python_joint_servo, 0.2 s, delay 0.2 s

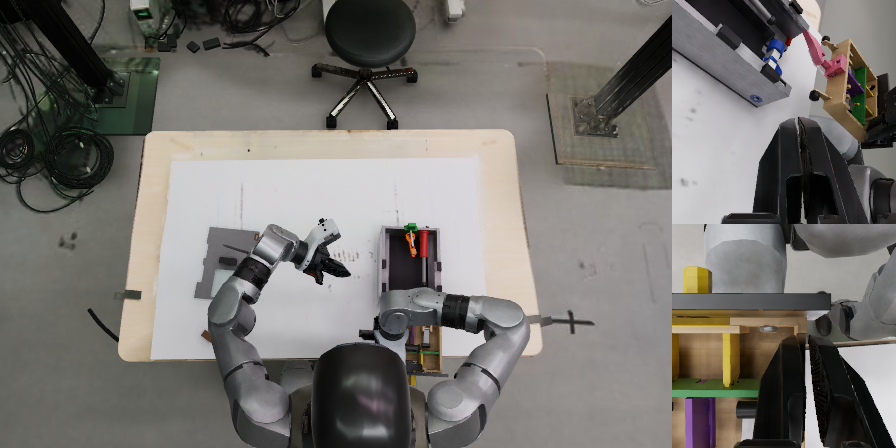R joints -64 -50 83 -19 -3 -18 75, 93 -73 109, -50 6 -86, 7 100 3, 5. L joints -66 36 -55 34 -51 50 -69, 272 5 148, -25 -82 -51, -69 -21 69, 0. Camera 65 38 1115, 31 -1 -95, -1 -100 1
right.servo_j([-1.111, -0.869, 1.450, -0.338, -0.046, -0.309, 1.308])
right.gripper.move(0.005)
left.servo_j([-1.155, 0.626, -0.958, 0.588, -0.894, 0.868, -1.203])
left.gripper.move(0.000)

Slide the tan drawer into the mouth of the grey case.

right.servo_j([-1.108, -0.805, 1.545, -0.178, -0.127, -0.386, 1.225])
right.gripper.move(0.000)
left.servo_j([-1.162, 0.627, -0.958, 0.587, -0.895, 0.871, -1.204])
